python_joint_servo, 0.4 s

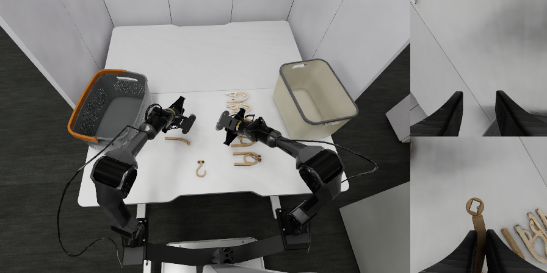R joints 30 100 -61 -6 15 -29, 393 -81 148, 57 33 -76, 79 -49 38, 10. L joints -24 102 -75 10 29 94, 443 126 181, 59 -18 -78, -60 54 -58, 31. Camera -117 46 993, 48 -3 -88, -6 -100 0
right.servo_j([0.517, 1.750, -1.064, -0.102, 0.262, -0.510])
right.gripper.move(0.010)
left.servo_j([-0.412, 1.784, -1.304, 0.170, 0.503, 1.640])
left.gripper.move(0.031)

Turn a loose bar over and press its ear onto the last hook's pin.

right.servo_j([0.540, 1.897, -1.191, 0.102, 0.501, -0.912])
right.gripper.move(0.000)
left.servo_j([-0.365, 1.957, -1.504, -0.049, 0.837, 1.700])
left.gripper.move(0.032)
